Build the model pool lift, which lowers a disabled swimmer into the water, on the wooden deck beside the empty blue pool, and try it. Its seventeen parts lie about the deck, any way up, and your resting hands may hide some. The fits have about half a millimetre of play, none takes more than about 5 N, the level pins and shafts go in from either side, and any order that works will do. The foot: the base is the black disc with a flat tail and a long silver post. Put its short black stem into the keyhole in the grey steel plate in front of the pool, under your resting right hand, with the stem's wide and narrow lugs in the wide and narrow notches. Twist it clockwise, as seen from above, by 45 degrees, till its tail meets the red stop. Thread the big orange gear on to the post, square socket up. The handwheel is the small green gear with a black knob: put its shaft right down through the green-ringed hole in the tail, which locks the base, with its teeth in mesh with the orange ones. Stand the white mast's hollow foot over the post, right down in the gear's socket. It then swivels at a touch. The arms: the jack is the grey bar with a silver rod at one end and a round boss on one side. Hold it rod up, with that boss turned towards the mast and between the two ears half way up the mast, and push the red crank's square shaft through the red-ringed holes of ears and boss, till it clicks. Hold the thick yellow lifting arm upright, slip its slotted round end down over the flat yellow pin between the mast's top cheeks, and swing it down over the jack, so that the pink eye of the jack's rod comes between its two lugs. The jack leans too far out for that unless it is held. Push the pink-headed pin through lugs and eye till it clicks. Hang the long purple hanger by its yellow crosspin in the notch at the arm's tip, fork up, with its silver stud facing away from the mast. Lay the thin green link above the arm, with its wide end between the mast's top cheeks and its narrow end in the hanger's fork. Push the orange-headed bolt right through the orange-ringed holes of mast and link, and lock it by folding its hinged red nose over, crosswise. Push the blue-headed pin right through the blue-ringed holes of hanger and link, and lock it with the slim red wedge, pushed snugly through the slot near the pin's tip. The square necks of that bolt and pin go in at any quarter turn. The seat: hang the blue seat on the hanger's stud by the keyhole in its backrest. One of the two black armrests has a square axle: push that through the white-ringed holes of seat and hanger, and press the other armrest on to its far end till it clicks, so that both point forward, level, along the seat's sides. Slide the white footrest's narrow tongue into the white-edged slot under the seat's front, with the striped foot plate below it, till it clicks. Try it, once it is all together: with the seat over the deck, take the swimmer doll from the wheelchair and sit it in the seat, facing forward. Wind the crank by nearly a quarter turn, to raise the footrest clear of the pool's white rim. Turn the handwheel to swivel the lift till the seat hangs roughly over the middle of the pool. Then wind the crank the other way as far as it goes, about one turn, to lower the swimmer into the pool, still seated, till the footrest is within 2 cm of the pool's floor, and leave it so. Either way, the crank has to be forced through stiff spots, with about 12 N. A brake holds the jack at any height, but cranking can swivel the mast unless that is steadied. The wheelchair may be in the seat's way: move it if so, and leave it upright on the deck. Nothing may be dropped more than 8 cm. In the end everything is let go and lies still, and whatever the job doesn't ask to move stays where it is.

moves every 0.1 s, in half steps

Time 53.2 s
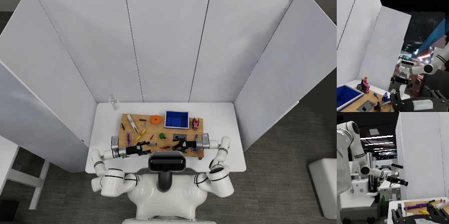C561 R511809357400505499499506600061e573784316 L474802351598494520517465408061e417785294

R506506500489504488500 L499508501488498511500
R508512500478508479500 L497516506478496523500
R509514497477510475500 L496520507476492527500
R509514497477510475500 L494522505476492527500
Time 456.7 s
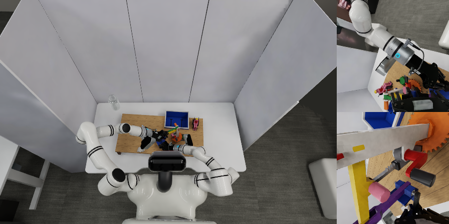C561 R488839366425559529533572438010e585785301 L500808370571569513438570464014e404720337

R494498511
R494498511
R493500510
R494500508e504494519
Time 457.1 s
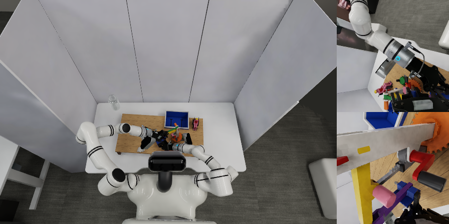C561 R487839368425559529533572438010e584785303 L500808370571569513438570464014e404720337

R494498508e505494517
R498498510501502499490
R498500507
R500498506 L502502496
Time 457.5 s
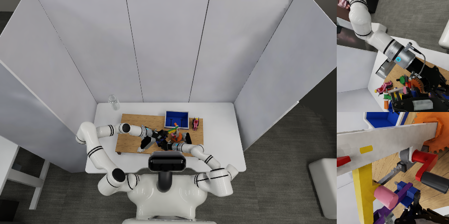C561 R486839368425560530533571438010e584784305 L500808371571569513438570464014e404720337

R500498506 L502502496
R500498506 L502500496
R500498506 L502500496
R500498506
R500498506
R500498506
R500498503
R501498501
R503498500
hold
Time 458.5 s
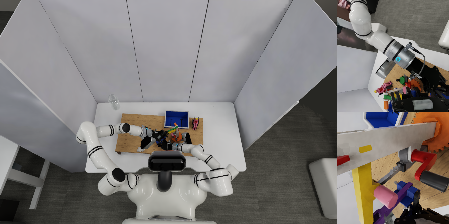C561 R487839368425560530532571438010e584784304 L500808370571569513438570464014e404720337

R503498500
Le493514496
R501498501503500500514 L499502501500500500514e493514496
R501500501503500500508e508496506 L499502501500502500508
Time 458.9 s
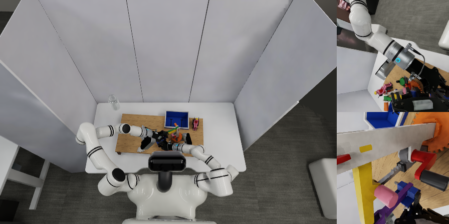C561 R487839368425559530532572439015e585784304 L500808369572569511438570464018e403722337

R500500503500500500506e507496507 L497500506500498500506
L498498513
L498498507
L498498504
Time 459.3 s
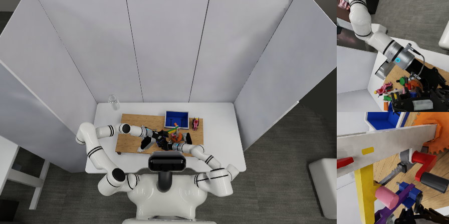C561 R487839368426559530532572439018e585784305 L500808370571569512438570464022e403722337

R500500497
R503498497 L497500503
R501498499 L497498503
hold
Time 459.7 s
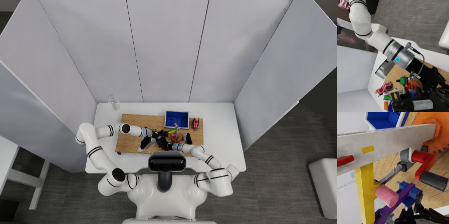C561 R487839368425559530532572439018e586783304 L500808370571569512439570464022e402721336

hold
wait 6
R517486495 L480484496
R531474490 L462466494
R537474490509496495500 L443478504503500509500
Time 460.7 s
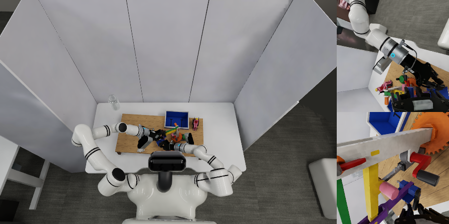C561 R491835367425559530533572440018e589782303 L495804370571570513438570464022e400719333

R534480490517492489500 L432494515502498517500
R523488492516492491500 L450500514502498514500
R513496496514492492481 L451506521504498516500
R507498502516490491481 L443516523503498521500e500486494
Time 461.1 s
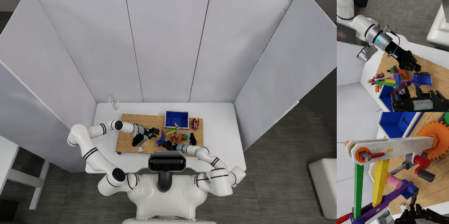C561 R494833365428561532542576450004e593781301 L483805373562577515431562463022e399713330

R506498503517490489491 L437516532506498524500e502486496
R503498503514492492500e497504494 L458512520507500516500
R501498501513492493500 L457514518504500516500
R501498501516492491500 L447518522505498520500
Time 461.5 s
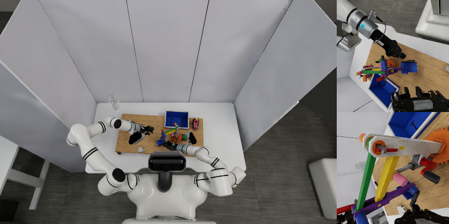C561 R495833366429562534550578462000e593781300 L472809378550584519423553464022e399711330

R501498501519490491500 L438520530506496524500
R500500500513492493500 L462510521504500516500e497508500
R504502502513494493500 L462514521505500514500e492520500
R504502502516490491500 L446532518504498519500
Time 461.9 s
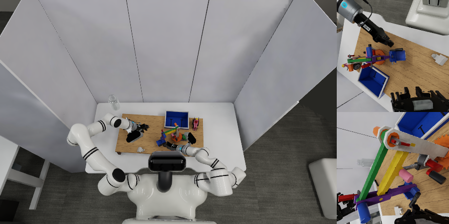C561 R496834366431562537557578473000e593781300 L462812384538590523418544464022e399711331

R504502502517490489500 L438534522502498523500
R503500503513492493500 L464520517502500514500
R501502501513492493500 L468524516504500513500e497526506
R504506504516490491500e496504490 L455534520504498519500e497536508
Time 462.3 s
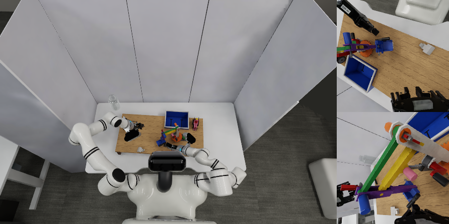C561 R497834366432563539563576486000e594780299 L452817388526593526414535463022e400713332

R503506503519490491500 L443544521503500521500
R501504501512496495500 L466530513502500514500
R501508501513494493500 L468532513501498513500
R501508501517490492500 L464540520504500516500e504540510
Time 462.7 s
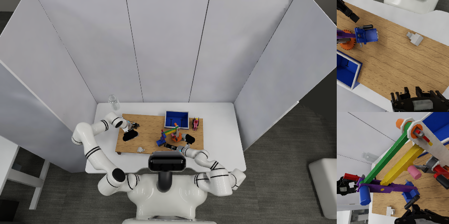C561 R497836366433562541568574499000e593781297 L442824392515595528411525462022e401717334

R504512502517490489500 L454548521504500519500e500550508
R506508503512494492500 L467536509501500513500
R503508503513494493500 L469534510501500513500
R503512503516490491500 L460542518504498516500
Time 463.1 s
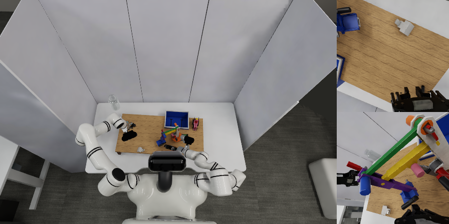C561 R498838366435562544572568510000e593781296 L433832396503595530409516461022e402724336

R504516502516490491500 L455546520502498517500e508550506
R503510503513494493500 L477530513501502510500e501546501
R504510502513494493500 L476532503501500510500
R501510501514492492500 L473530509501498510500
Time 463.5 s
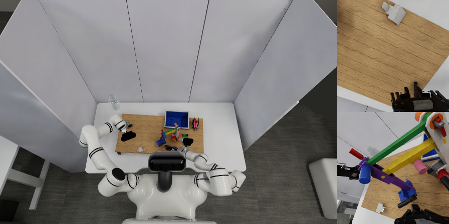C561 R498840367436561546575562522000e593781295 L426839399494595532409508460022e404731337

R503512503514492492500 L477528510501500510500
R503510503513494493500 L484522509501500507500
R501506501507496496500 L493516504501502504500e502528496
L493512504501502504500e497528494
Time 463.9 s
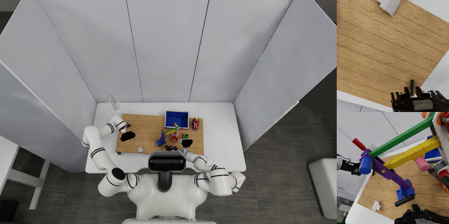C561 R499842367436560548576558529000e593781295 L422842401490594533408504460022e405736337

L490514498
L493512501498500504500
L496510504
L500508503500500503500
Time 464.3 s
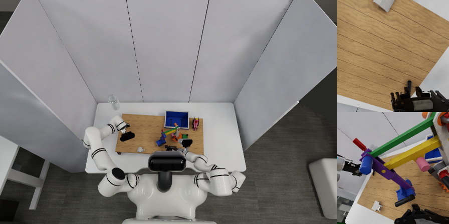C561 R499842367436560548576558529000e593781295 L420844402487594533409501459022e406738337

L497508503
L497508503501502504500
L499506501
L504504499e500512497
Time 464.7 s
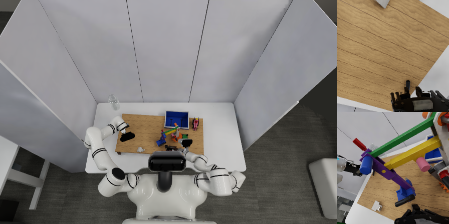C561 R499842367436560548576558529000e593781295 L419845402485593534409500459022e406739338

L506502500e499510496
L503504497
L503502497
hold
L504500499
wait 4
L497516506
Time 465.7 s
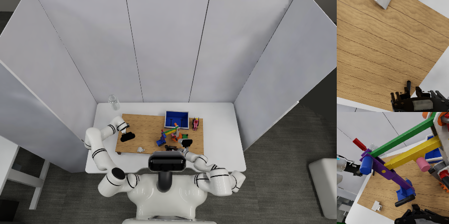C561 R499842367436560548576558529000e593781295 L419846403485593534408500460022e406741337

L495528510499498499500
L496528507
R501498504500498494500 L498522504
R500498508500496489500 L497520506
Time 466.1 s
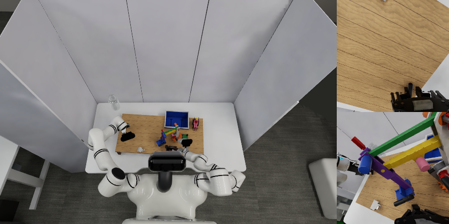C561 R499842367438562547578555530000e593781296 L418851404485593533409500459022e409744338

R497492511502496490500 L498518504
R496492507502498493500 L500514503
R498494507502498493500 L499512501
R496496507500498494500 L497512503
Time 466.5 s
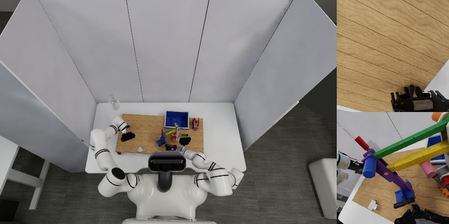C561 R499842369441566546580550531000e591782298 L418853405485593533409500459022e410746338

R497494508502498493500e486508505 L497512503
R497494506e487508498 L499508501
R496496501 L499506501500498500490
L499506501500498500490
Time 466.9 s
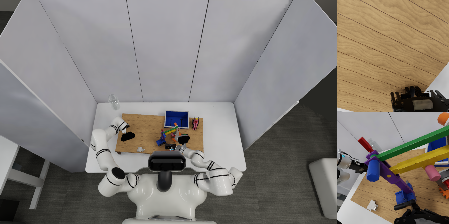C561 R498841370442567546581548533000e590783299 L418855405485593533409500459016e411748338

L499502501500498500482
L499500501500500500487
L499500501500500500490
L499498501500500500490
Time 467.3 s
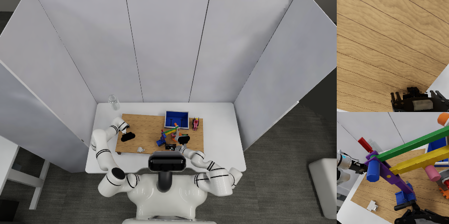C561 R498841370442567546581548532000e590783299 L417855405485593532409500458010e411748338

L500498503500500500490
hold
hold
hold
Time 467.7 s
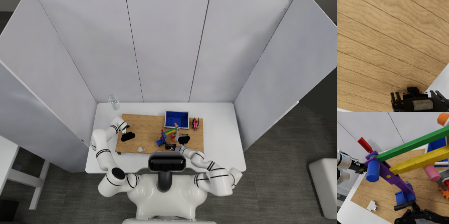C561 R498841370442567546581548532000e590783299 L417855406485593532409500458010e411747338

hold
L504472499500502500490
L507442496500504500490
L521448497501520499490
L537472490501532499490
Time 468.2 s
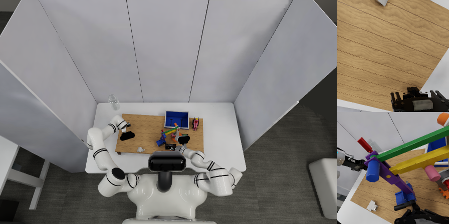C561 R498841370442567546581548532000e590783299 L422847404489594534405501468010e407742338

L549490482500536497490
L546494482500536497490
L546494482500534497490
L547494480500536497490
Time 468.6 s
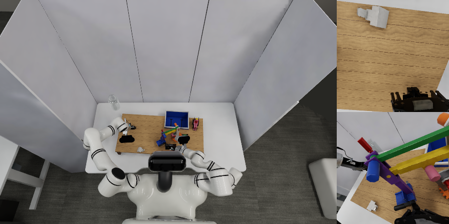C561 R498841370442567546581548532000e590783299 L433845401501594535400502495010e405740336

L550494481500536497490e488504490
L547496480500536497490e490506490
L550498481499536496490
L552496479499534496490
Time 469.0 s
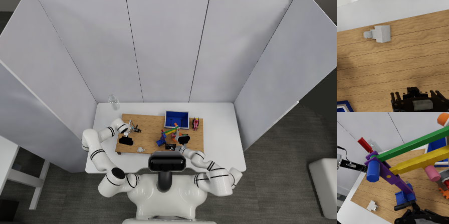C561 R498841370442567546581548532000e590783299 L444844397512594533403504523010e403740335

L552492482500534497490
L554492482500536497490
L552494482499536496490
L556494481499536496490
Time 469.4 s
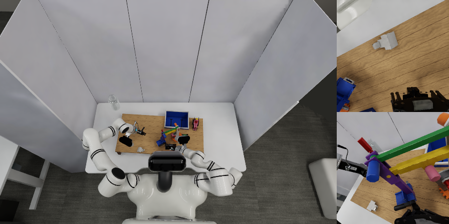C561 R498841370442567546581548532000e590783299 L455843393522593528413506549010e404739336

L556492484500534494490
L556492481500534494490
L552496479499534496490
L554494482500536497490
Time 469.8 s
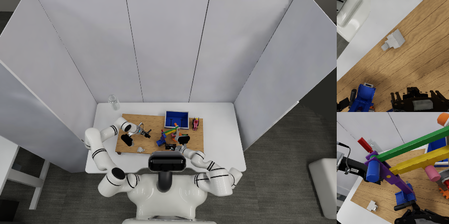C561 R498841370442567546581548532000e590783299 L466842389531593521429508570010e406741337

L556494481499536496490
L552494482497532497490
L532498487499518499490
L529496490499516499490
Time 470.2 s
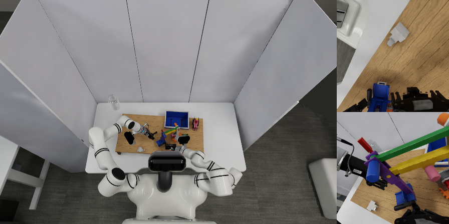C561 R498841370442567546581548532000e590783299 L474841386536592514445509583010e410743340

L526498490499518499490
L529496490500516497490e514514503
L522498491499514499490
L510502493500508500490
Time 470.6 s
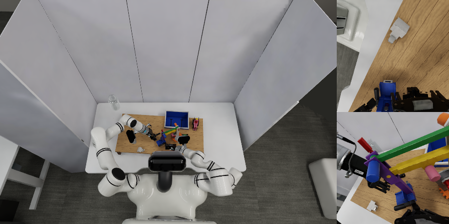C561 R498841370442567546581548532000e590783299 L479840385539592510454510588010e413745340

L509500492
L507500490500502500490
L503500492500504500490
L506500492
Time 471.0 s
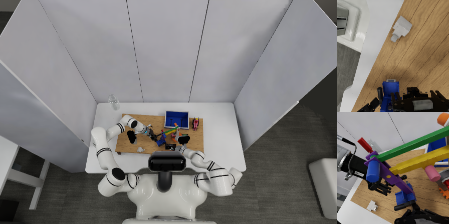C561 R498841370442567546581548532000e590783299 L481840383539592509456510589010e413745341

L509500489
L506500492500504500490
L502500496
hold
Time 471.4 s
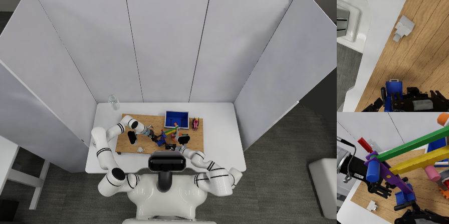C561 R498841370442567546581548532000e590783299 L482840382539592508458510590010e413745340

hold
hold
L504502502505500490490
L507502502508500482490
L500504500505496487490
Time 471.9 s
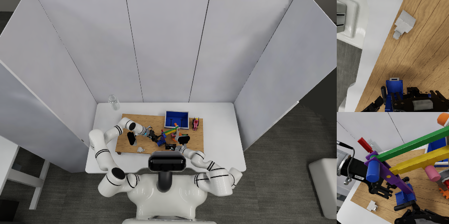C561 R498841370442567546581548532000e590783299 L483840382546588511459510591010e410747338

hold
hold
hold
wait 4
L499498499499500501490
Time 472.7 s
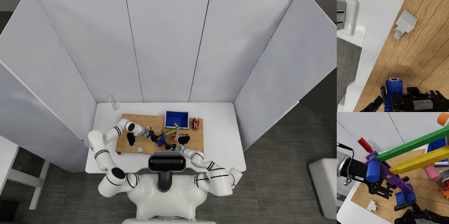C561 R498841370442567546581548532000e590783299 L482840382547588512458510590010e409748337

L499498496
L502498496
L503500494
L502500496
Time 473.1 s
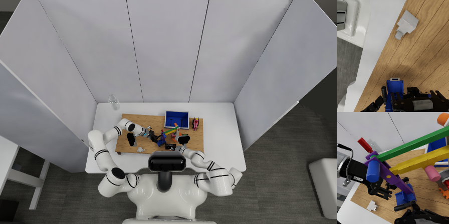C561 R499841370442567546581548532000e590783299 L483840381546588512458510590010e409747337

L503500494
L502500493
L503500492
L505502487
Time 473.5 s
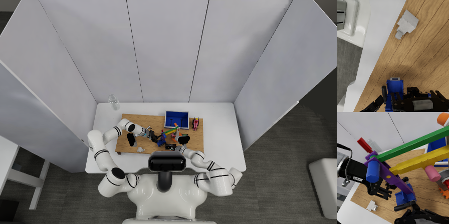C561 R499841370442567546582548532000e590783299 L483840381546588512457510590010e409747337

L506502486
L505502487
L505502487
L505502487
L505502487
L505504487
L505504487
L505502487
L500500500500500500490
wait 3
L499502501
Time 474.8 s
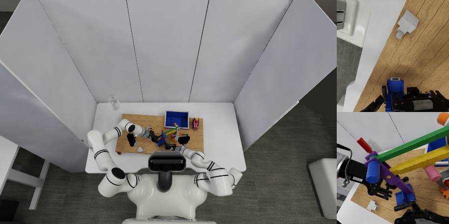C561 R498841369442567546581548532000e590783299 L483840381546588513457509590010e408747337

L497504506499504499490
L498504504
hold
hold
